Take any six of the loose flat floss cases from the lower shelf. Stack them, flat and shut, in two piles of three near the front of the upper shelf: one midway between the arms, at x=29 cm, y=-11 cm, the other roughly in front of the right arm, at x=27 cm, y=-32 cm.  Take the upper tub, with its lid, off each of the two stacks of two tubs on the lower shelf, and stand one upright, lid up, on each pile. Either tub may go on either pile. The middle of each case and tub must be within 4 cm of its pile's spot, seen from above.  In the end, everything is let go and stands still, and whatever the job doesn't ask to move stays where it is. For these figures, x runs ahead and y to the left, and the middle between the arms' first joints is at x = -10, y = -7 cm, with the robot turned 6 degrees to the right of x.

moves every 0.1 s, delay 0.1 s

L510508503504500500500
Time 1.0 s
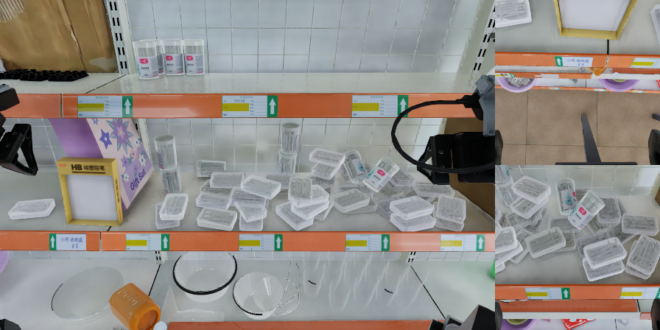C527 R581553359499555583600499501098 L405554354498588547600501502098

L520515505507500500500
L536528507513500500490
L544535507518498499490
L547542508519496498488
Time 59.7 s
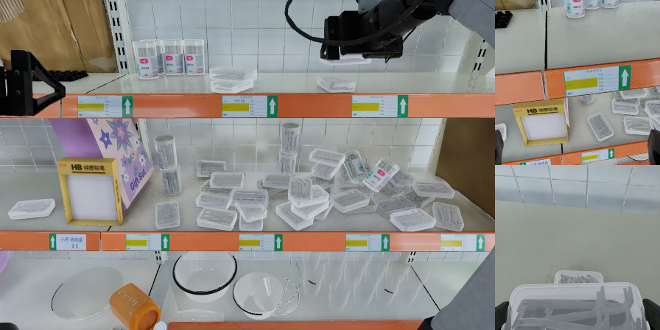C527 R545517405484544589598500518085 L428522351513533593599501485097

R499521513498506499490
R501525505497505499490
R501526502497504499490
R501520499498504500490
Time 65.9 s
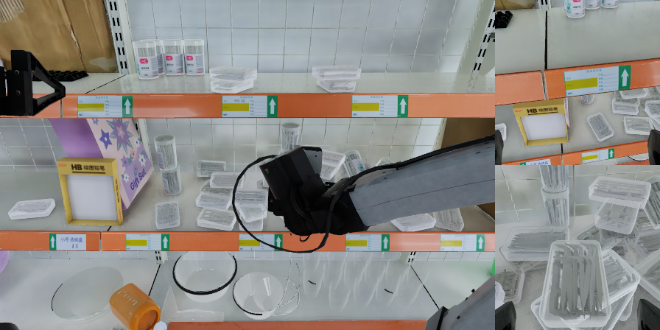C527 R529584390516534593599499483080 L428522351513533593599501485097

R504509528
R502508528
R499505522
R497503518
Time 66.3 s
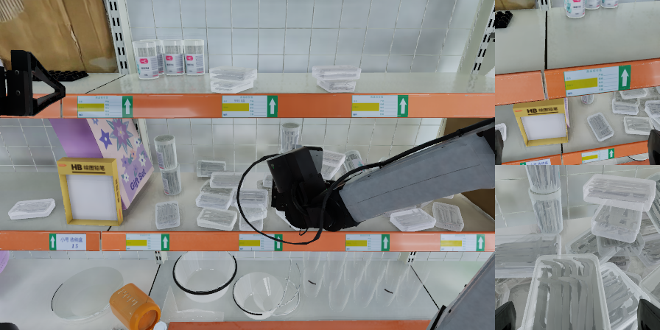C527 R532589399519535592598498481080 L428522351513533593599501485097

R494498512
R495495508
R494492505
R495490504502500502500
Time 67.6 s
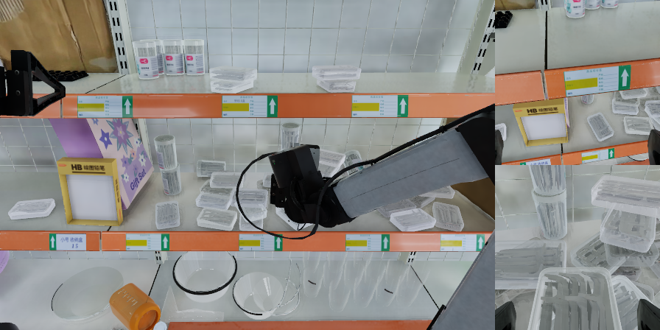C527 R531589402517535592598498483080 L428522351513533593599501485097

R499499500501500500464
R500500500501500501483
R500500500500500500492
R500501499500500500492
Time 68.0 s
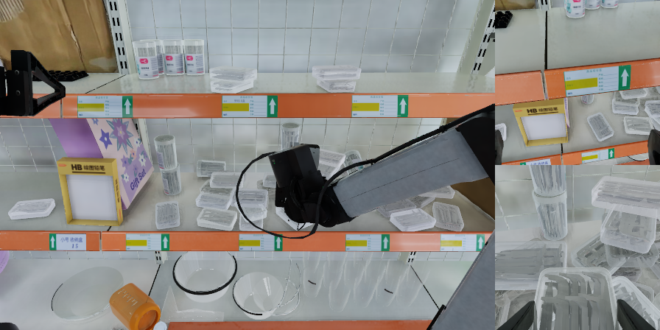C527 R531589403517534592598498483052 L428522351513533593599501485097

R500501499500500500492
R501496499
R501491498
R500484497
R500478497
R500479498503501502490
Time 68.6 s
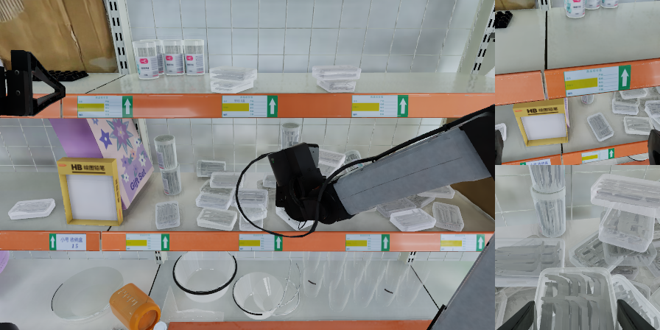C527 R532588402518537591598495483052 L428522351513533593599501485097

R499481499504501503490
R500487498503501503490
R500488498503501502490
R500488498503501502490
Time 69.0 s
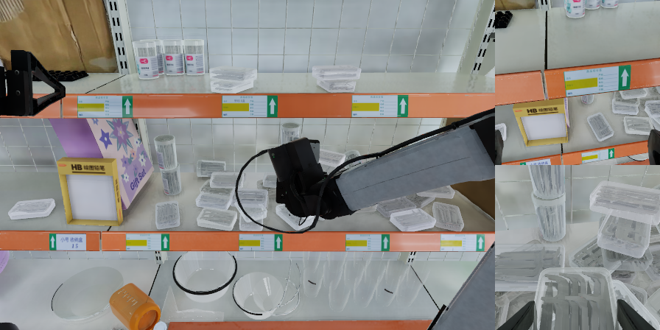C527 R532586402518536591598496483052 L428522351513533593599501485097

R500488498503501502490
R500490499502501502490
R500493500
R500497500
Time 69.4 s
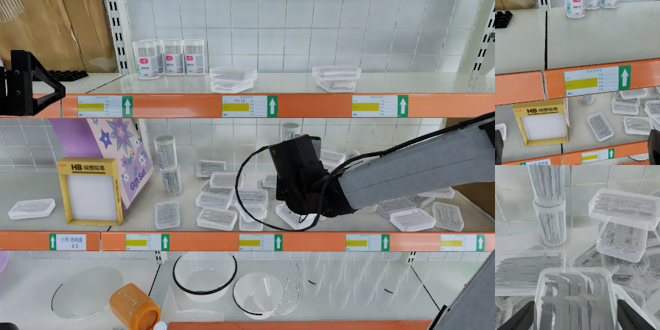C527 R532584402518535592598497482052 L428522351513533593599501485097

hold
hold
hold
R499495486501498500490
R498490472501497500490
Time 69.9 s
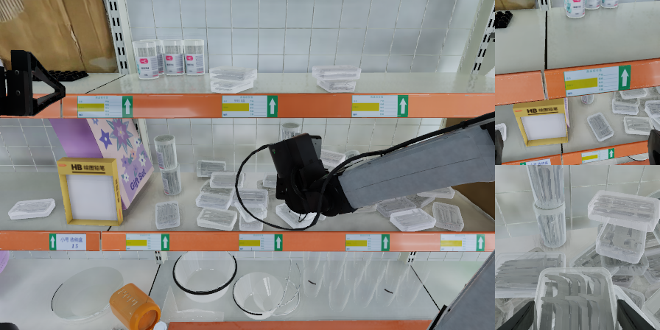C527 R531583401518535592598498482052 L428522351513533593599501485097

R501485449503493500490
R507489434503490499490
R511482431501487498490
R512471436500486498490
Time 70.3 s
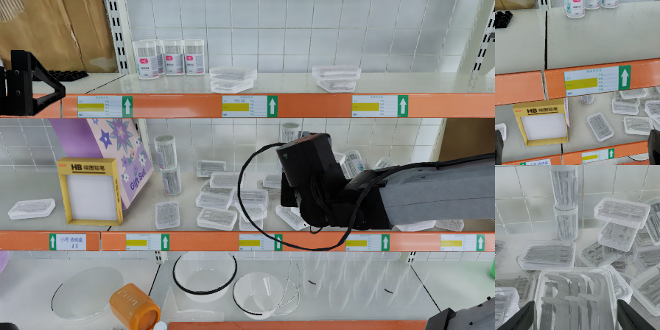C527 R530575384506532595600499494052 L428522351513533593599501485097

R512457447500485500490
R509445456499484501490
R507432464500484503490
R506430467499483503490
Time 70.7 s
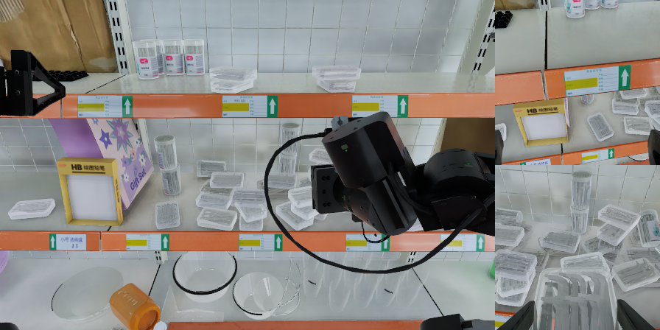C527 R535559364489533594599496513052 L428522351513533593599501485097

R505429479499486502490
R502429488499488501490
R498433508500494499490
R494440525500498496490
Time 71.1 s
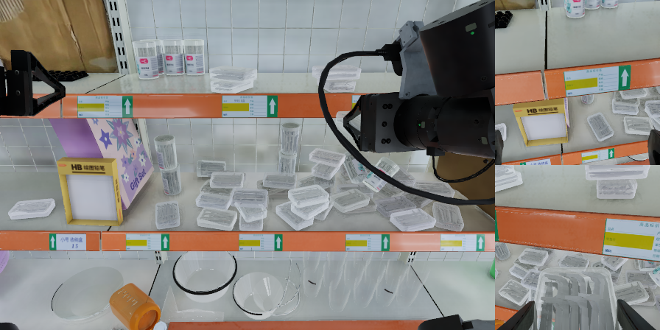C527 R542530356476529593597504524052 L428522351513533593599501485097

R491459547498502492490
R487473561496502491490
R485489574495499491490
R485497580495497493490
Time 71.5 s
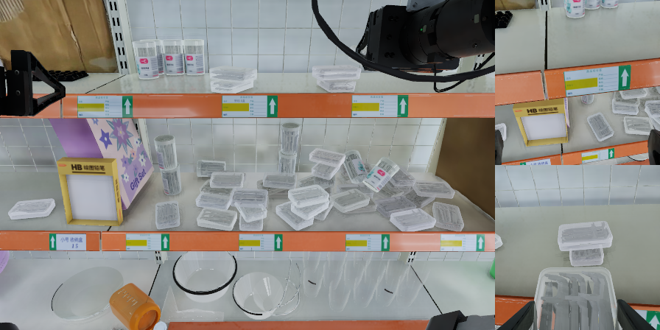C527 R546511371489527596599504510052 L428522351513533593599501485097

R487505582494495494490
R489507583495493496490
R490514570496492497490
R491520556497492497490
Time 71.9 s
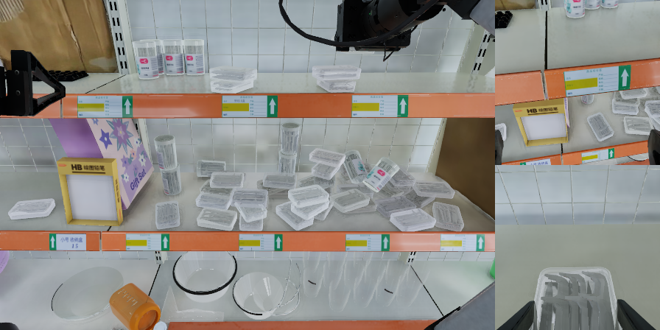C527 R545510399495532595600501505052 L428522351513533593599501485097

R491522532497492497490
R493522518497493498490
R494525510497494498490
R496530508496496497490
